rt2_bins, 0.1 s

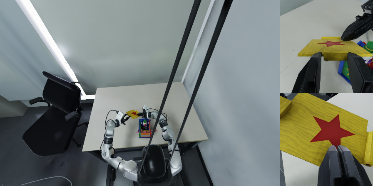R 422 63 206, 33 88 -35, 83 -44 -34, 0. L 391 149 259, 62 -70 -35, -76 -66 -1, 28. Camera -77 75 1094, 65 -4 -76, -9 -100 -2

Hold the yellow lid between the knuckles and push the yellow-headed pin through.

0 127 130 127 128 128 128 255 129 126 131 126 126 131 180
